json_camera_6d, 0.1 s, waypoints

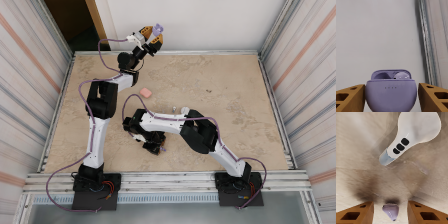R -37 168 967, 29 57 77, 42 -80 43, 31. L -53 -350 912, 66 -72 -20, 66 69 -30, 49. Camera 939, 0 -49 -87
{"right": {"position": [-0.037, 0.168, 0.967], "rotation": [-0.860, -0.198, 0.470, 0.419, -0.800, 0.430], "gripper": 0.031}, "left": {"position": [-0.053, -0.350, 0.912], "rotation": [-0.351, -0.067, -0.934, 0.661, 0.689, -0.298], "gripper": 0.049}}

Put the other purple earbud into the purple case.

{"right": {"position": [-0.038, 0.167, 0.966], "rotation": [-0.862, -0.200, 0.466, 0.418, -0.801, 0.430], "gripper": 0.027}, "left": {"position": [-0.053, -0.351, 0.912], "rotation": [-0.347, -0.063, -0.936, 0.668, 0.684, -0.293], "gripper": 0.006}}
